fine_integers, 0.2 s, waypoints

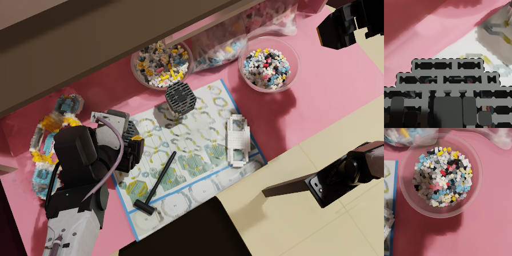R 269 -328 289, 46 8 -88, -2 -99 -10, 94. L 351 146 87, 51 -48 -72, -69 -73 0, 62. Camera 123 84 728, 25 -14 -96, -50 -87 0
26906,-32773,28881,-29583,739,-7203,9400,35103,14553,8675,24868,-9896,10120,6227

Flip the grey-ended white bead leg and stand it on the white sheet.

25454,-27262,27677,-26675,3011,-6803,9400,34777,14392,10974,24974,-9721,10166,4494
